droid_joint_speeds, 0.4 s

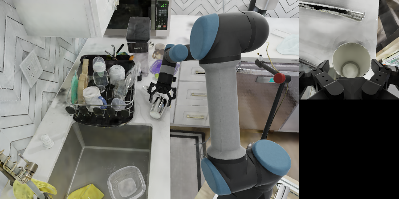R joints -215 -55 94 -90 -68 25, 524 -87 38, -27 64 -72, -92 -39 0, 85. Camera 48 516 814, 48 -53 -70, -74 -67 0

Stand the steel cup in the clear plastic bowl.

[0.00, 0.00, 0.00, 0.00, 0.00, 0.01, 0.00]
